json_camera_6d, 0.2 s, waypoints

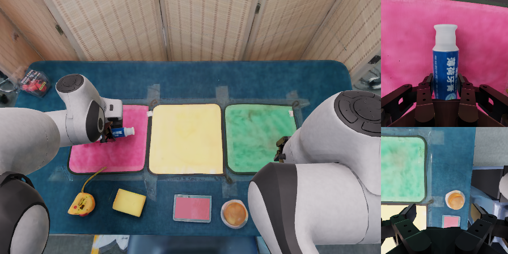R 217 121 565, 5 42 90, 2 90 -43, 85. L -296 25 897, 2 42 91, 12 90 -42, 35. Camera 859, -2 -41 -91
{"right": {"position": [0.217, 0.121, 0.565], "rotation": [0.998, -0.041, -0.040, 0.020, 0.905, -0.426], "gripper": 0.085}, "left": {"position": [-0.296, 0.025, 0.897], "rotation": [0.993, -0.115, 0.027, 0.116, 0.902, -0.415], "gripper": 0.035}}

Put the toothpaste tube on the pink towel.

{"right": {"position": [0.217, 0.121, 0.565], "rotation": [0.998, -0.041, -0.040, 0.020, 0.905, -0.426], "gripper": 0.085}, "left": {"position": [-0.296, 0.028, 0.907], "rotation": [0.993, -0.113, 0.026, 0.114, 0.903, -0.413], "gripper": 0.000}}
